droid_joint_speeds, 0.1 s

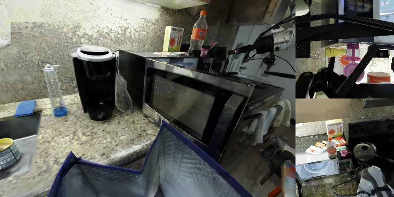R joints 14 -27 -41 -141 86 159 -114, 530 -241 326, 92 12 -37, -13 99 0, 88. Camera 338 583 365, 61 -66 -43, -71 -70 7

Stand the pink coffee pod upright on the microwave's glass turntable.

[0.15, 0.26, -0.10, 0.20, 0.16, -0.08, -0.03, 0.29]
